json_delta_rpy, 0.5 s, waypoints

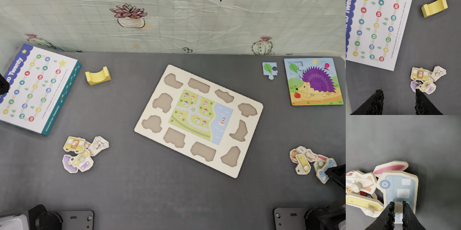R 112 -358 31, 28 25 -93, -66 -65 -38, 10. L 254 334 237, 25 -6 -97, -8 -100 4, 33. Camera 82 33 627, 29 -2 -96, -1 -100 1

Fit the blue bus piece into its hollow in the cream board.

{"right": {"position": {"x": 24.9, "y": 104.1, "z": 37.6}, "rotation": {"roll": -11.1, "pitch": 1.3, "yaw": 30.2}, "grip": 0.00}, "left": {"position": {"x": -36.3, "y": -42.3, "z": -125.5}, "rotation": {"roll": -5.6, "pitch": 18.3, "yaw": -13.4}, "grip": 0.34}}
